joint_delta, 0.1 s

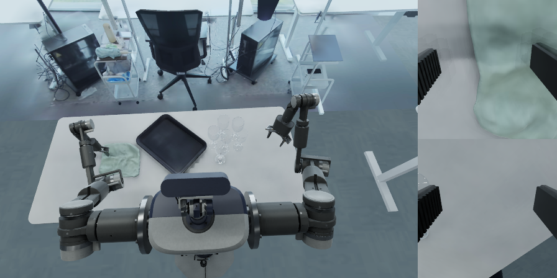R joints -52 67 93 -104 27 144 48, 452 -416 232, -4 1 -100, -69 -73 2, 74. L joints -118 -80 78 -75 -4 105 13, 497 627 25, 0 -1 -100, 3 -100 1, 74. Camera -106 -24 1313, 48 -2 -88, -4 -100 0

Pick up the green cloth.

L500500501500503499500499
